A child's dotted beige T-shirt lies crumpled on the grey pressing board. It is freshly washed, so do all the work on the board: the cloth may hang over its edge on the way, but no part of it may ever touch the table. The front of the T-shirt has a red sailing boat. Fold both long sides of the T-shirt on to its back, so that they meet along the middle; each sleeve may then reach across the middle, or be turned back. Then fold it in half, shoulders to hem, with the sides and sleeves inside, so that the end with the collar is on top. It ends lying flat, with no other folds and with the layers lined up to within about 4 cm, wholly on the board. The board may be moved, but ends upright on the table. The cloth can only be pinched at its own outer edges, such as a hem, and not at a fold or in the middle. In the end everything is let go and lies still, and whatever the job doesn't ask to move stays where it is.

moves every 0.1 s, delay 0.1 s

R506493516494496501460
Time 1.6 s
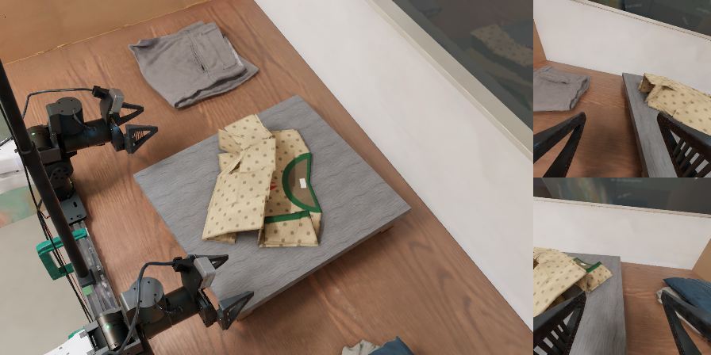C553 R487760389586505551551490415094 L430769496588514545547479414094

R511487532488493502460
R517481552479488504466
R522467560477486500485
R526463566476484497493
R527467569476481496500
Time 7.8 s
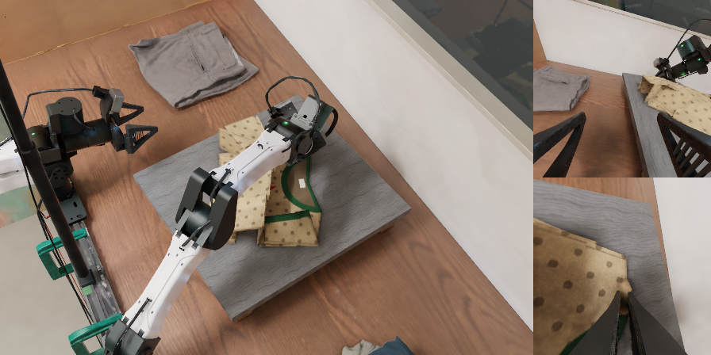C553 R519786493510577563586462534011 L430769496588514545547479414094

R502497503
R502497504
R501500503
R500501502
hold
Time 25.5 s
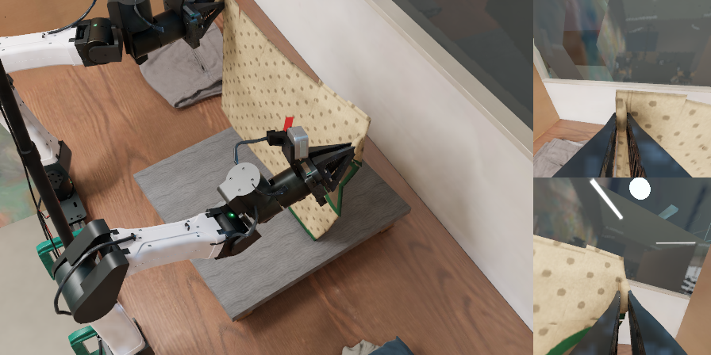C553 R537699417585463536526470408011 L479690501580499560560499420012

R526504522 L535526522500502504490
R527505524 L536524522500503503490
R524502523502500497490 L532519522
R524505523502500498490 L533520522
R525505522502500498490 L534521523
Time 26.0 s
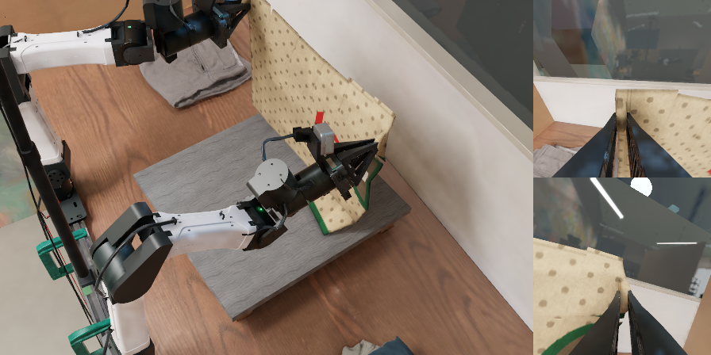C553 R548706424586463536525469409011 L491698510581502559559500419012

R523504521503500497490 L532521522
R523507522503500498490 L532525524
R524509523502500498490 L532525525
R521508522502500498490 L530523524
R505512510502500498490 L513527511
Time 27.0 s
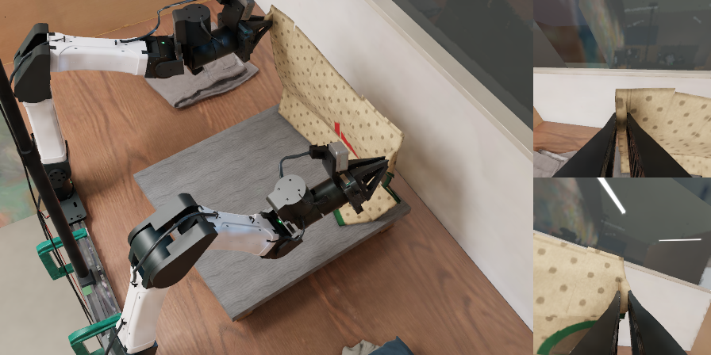C553 R551723426586465537526468409011 L498714514582503557557501418012

R464496479500500500490 L466518481497499505490
R467501481499500501490 L469522483496498507490
R471505483496500506490 L471525485493498509490
R472508485493500510490 L472529486491498512490
R476506488491499513490 L476528489490498512490
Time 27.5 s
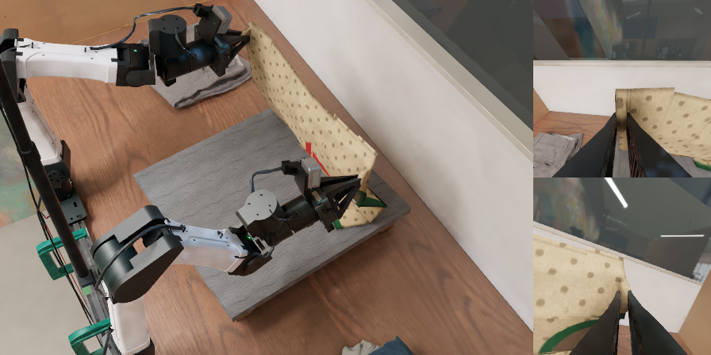C553 R539729418589477539530465411011 L486719505581515556556502417012

R480501490491499513490 L481523491490497511490
R484501493490499513490 L485521494490497511490
R486501493490500513490 L487514494490497510490
R488499494490500513490 L488505495490497507490
R489492494491499512490 L488503494490498507490
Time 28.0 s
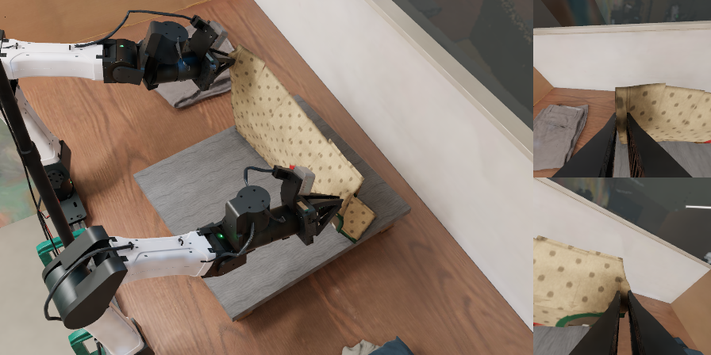C553 R532739413591514539541458419011 L479729501575539554557504418012

R491483496492499510490 L489506493490498507490
R492480496492499509490 L491507492490499507490
R494483496492499509490 L493511491489499508490
R494486497492499510490 L495514492489500509490
R495488497492500510490 L497518492489500510490
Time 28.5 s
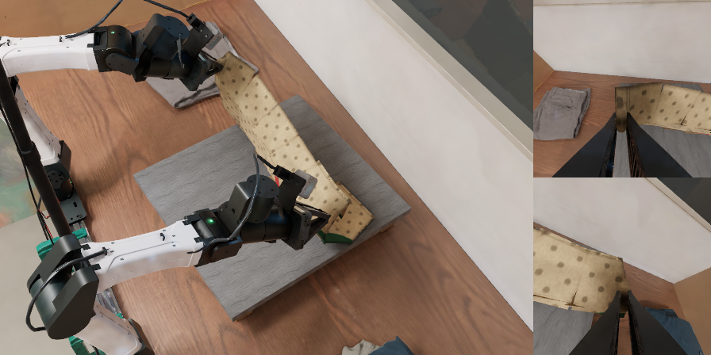C553 R526745410583545534554455428011 L472731499567556550558503419012

R496488498492500510490 L497521492488500511490
R497492498491500511490 L497521492488500511490
R498498499490499513490 L497520492488499511490
R499502500489499514490 L497521493489499511490
R500503501489499513490 L497522494489499512490
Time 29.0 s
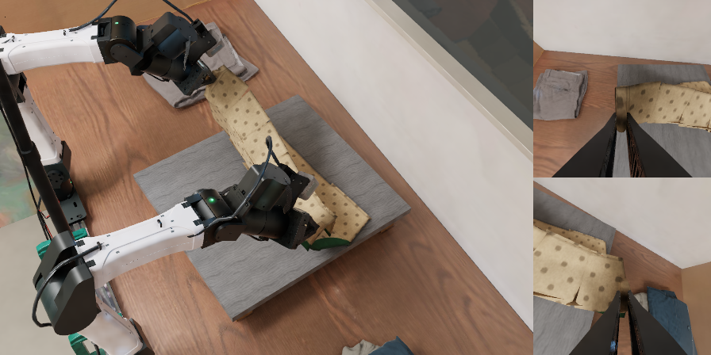C553 R521749406568569524565459436011 L469737495556572541557502418012

R501503501489499513490 L497523494488499512490
R501504500489500513490 L497523494488499512490
R501505500489500513490 L496523496488499512490
R501506500489500513490 L496524497489498512490
R501507500488500513490 L496524497489498513490
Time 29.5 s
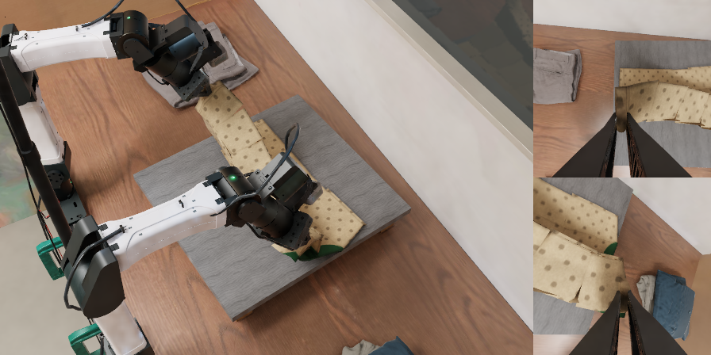C553 R516755403546588510576467444011 L466744491542585531557502418012

R501508500488499513490 L495524497488498513490
R501509500487499514490 L495524497488498513490
R501510500487499514490 L494524497488498513490
R498516498488499513490 L490531492487498514490
R493523494488499513490 L485538489486498516490
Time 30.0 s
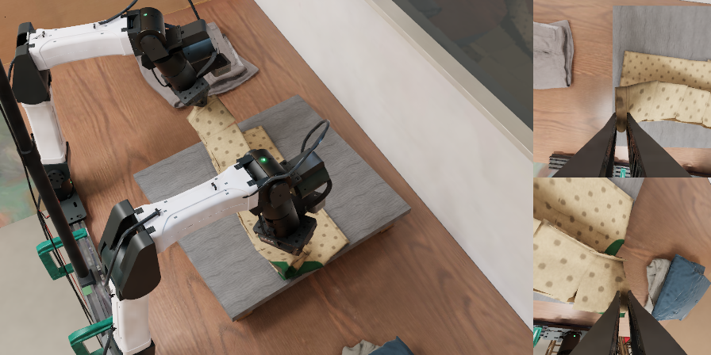C553 R513761400521597492583478448011 L462751489526595519557501418012

R489527492491498508490 L480543486487498515490
R489529492494498504490 L476549484488498515490
R488527491496498502490 L476546486490498514490
R489517493502499494490 L481536488494498507490
R494508496509499485490 L484528489497498502490
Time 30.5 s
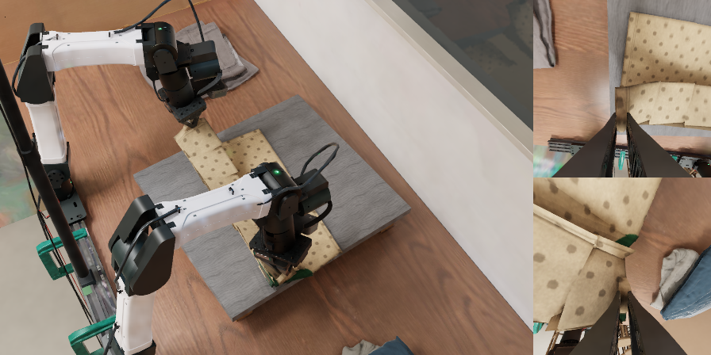C553 R508774396513598486585482450011 L456764485512599509557501418012

R493505496512499481490 L481525489499498500490
R492506496512499481490 L481522488501499499490
R492509496511499483490 L482522490501498499490
R493511496511499484490 L482523492502498499490
R495510498512499484490 L485522497503498499490
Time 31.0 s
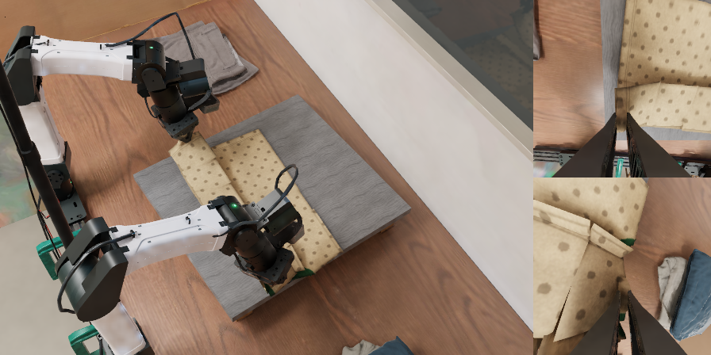C553 R506778395542591505577467445011 L452771480517598509557498418012

R497508499512499484490 L488520500504498498490
R498507501512499484490 L490519502505498498490
R499508502512499484490 L490519502506498498490
R499508501512499484490 L490519503506498498490
R499508501512500484490 L490519504506498498490
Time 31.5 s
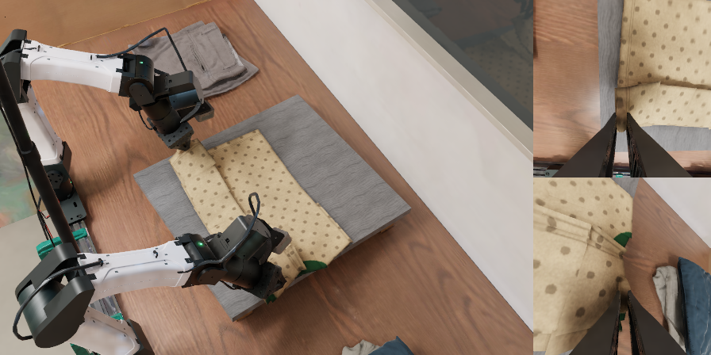C553 R507780395565573521566458438011 L452776479526595514557497418012

R499508501512500484490 L490518505505498499490
R499508502512499485490 L490519505505498500490
R500509502507499494490 L492519505500498506490
R500509502501499502490 L493519505497498511490
R503505505499500504490 L495519505494498514490
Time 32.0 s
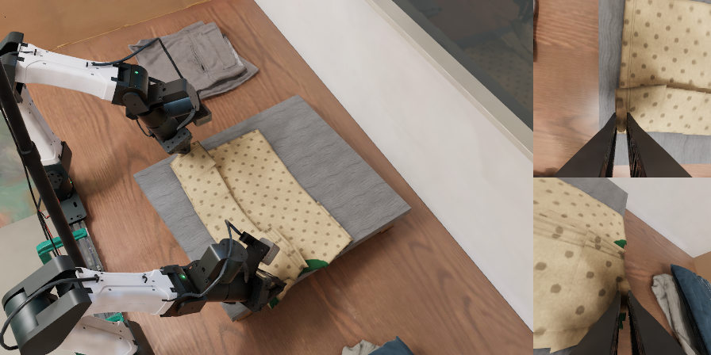C553 R507783395577557529559455433011 L451779480526595517557499418012

R504503505499500504490 L499515504494499510490
R506500506498500504490 L500512503493500509490
R506499507497500506490 L498513501492501510490
R506500507496500507490 L498515501492501511490
R505499507498499504490 L498513500494501508490
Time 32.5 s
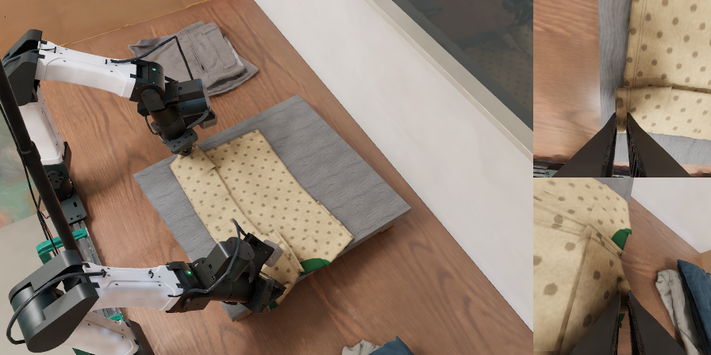C553 R507786395572565525562456435011 L451783481514598511559501419012

R504498507 L498510500496501505490
R503498506 L497507500497500503490
R503499507 L496507501498500503490
R503499507 L496508501498500503490
R502499507 L496508502498500503490
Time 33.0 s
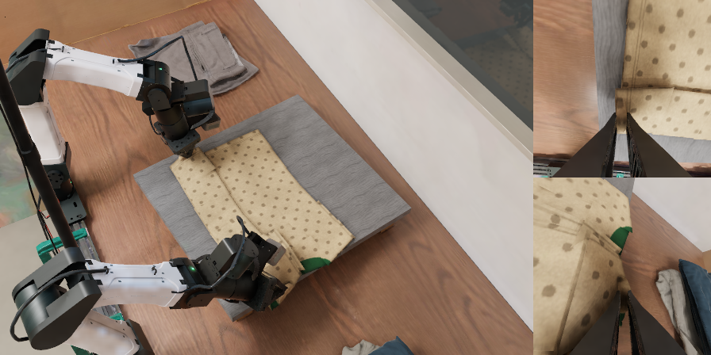C553 R508786395571566524563456436011 L452783481513599509558500419012

R502498504 L496507501498500503490
R501498503 L496506500499500503490
R501498503 L497504500
R500498503 L498503500
R500499503 L498502500
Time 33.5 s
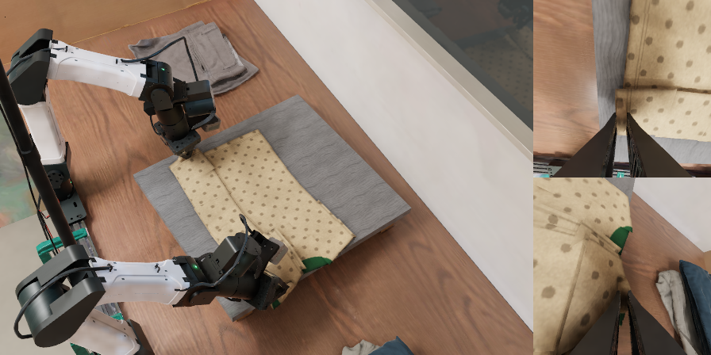C553 R509786395571567524563456436011 L451785481511599508558500419012

R500499502 L498501500
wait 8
R500500501500500500530 L499501500500500500529
R500500501500500500530 L499501500500500500529
R498502500500500501521 L499501500500500500520
R493510499499499504500
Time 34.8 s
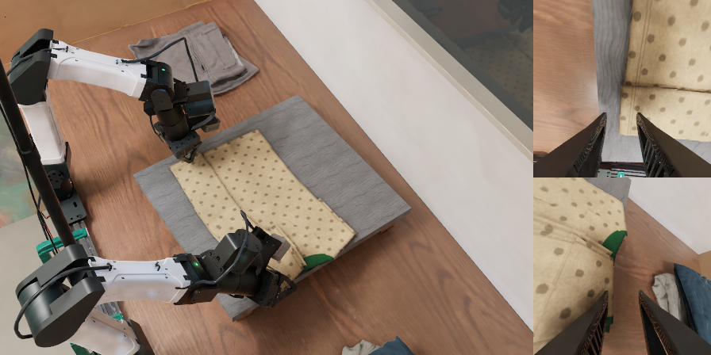C553 R510783396573564524561455435039 L450785481510599508559500419039

R493509499499499504500
R494509499499499503500
R487492498499498503500 L500484500
R480476497498497504500 L499469499
R477467516496485506500 L503450510497508491500
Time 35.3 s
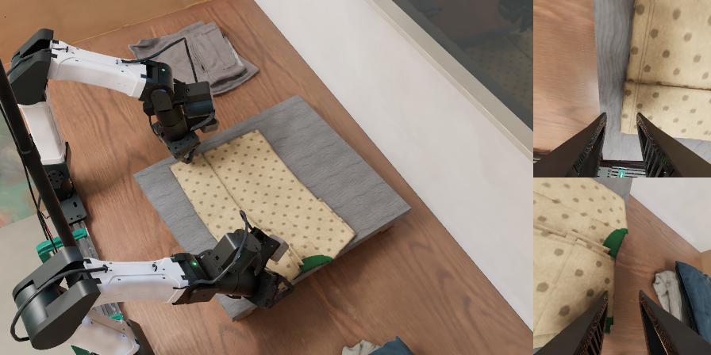C553 R505783394568570523565458437039 L447784481504600507558503419039

R482460537495475507500 L511436521494515481500
R489461551495467507500 L510433529495524474500
R493465556495464505500 L509437528496531471500
R491476556496462506500 L507443526501536470500
R489480556497460507500 L508444525506537468500
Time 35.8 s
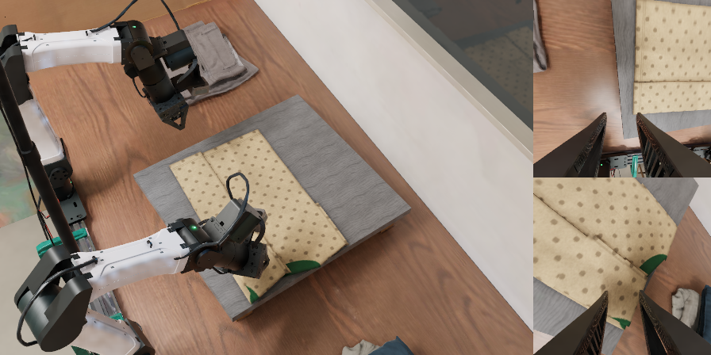C553 R493778411535587535593473473039 L447764494529596497542485410039

R489480558499459507500 L510444522512537467500
R488480560502458507500 L510442521517536467500
R487483562505458508500 L510447516518532471500
R486487563507459509500 L509453513518527474500
R489492557509464508500 L509464504513520481500
